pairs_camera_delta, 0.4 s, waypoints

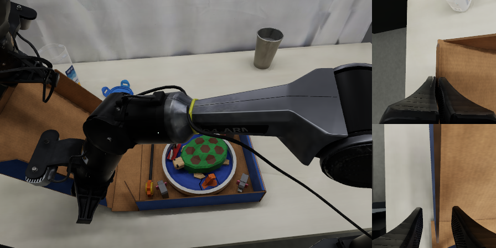R -188 119 444, -46 56 69, -4 -78 62, 29. L -322 -82 429, -44 21 87, 89 24 39, 3. Camera 548, -2 -63 -78

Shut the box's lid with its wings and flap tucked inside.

R: position x=-3 y=+1 z=-4 rotation rx=+0.2 ry=-0.8 rz=-0.4 grip=-29 | L: position x=+0 y=+0 z=+0 rotation rx=-0.1 ry=+0.0 rz=+0.1 grip=-3
